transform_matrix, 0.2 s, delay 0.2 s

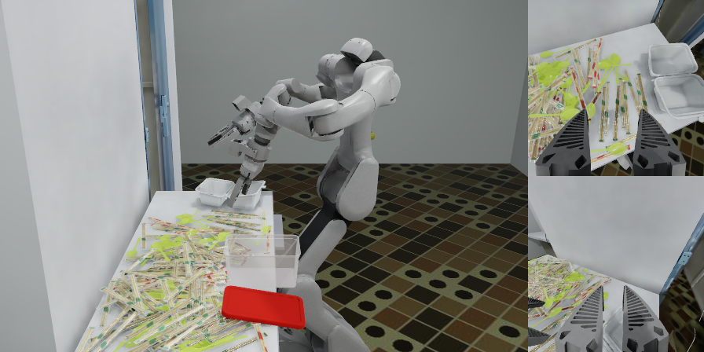R 451 -267 262, 87 11 -47, 13 -99 0, 44. L 430 -37 120, 28 -24 -93, -65 -76 0, 115. Camera 962 1683 860, -32 -88 -34, -94 35 0
right matrix: 0.469 0.132 0.873 0.451 0.065 -0.991 0.115 -0.267 0.881 0.003 -0.474 0.262; gripper: 0.044
left matrix: 0.702 -0.653 0.285 0.430 -0.606 -0.758 -0.243 -0.037 0.374 -0.002 -0.927 0.120; gripper: 0.115

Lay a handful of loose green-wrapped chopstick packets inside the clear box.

right matrix: 0.470 0.133 0.872 0.451 0.065 -0.991 0.116 -0.266 0.880 0.002 -0.475 0.262; gripper: 0.045
left matrix: 0.702 -0.653 0.285 0.431 -0.606 -0.757 -0.244 -0.036 0.375 -0.002 -0.927 0.114; gripper: 0.074
